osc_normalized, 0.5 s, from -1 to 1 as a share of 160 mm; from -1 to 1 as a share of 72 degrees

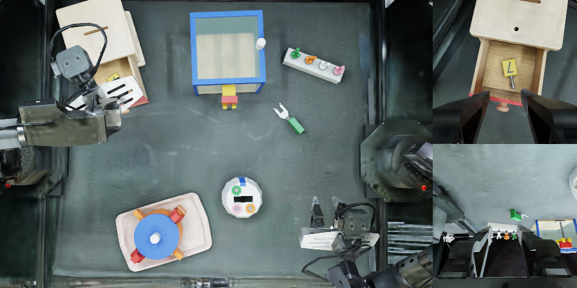R -90 -251 115, 73 2 -68, -1 100 2, 34. L 140 227 154, 44 22 -87, 47 -88 1, 35. Camera 0 -2 870, 5 0 -100, 1 -100 0

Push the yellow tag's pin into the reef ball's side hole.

[0.000, 0.000, 0.000, 0.000, 0.000, 0.000, -0.13, 0.222, 0.061, -0.244, -0.103, 0.183, 0.104, -0.17]
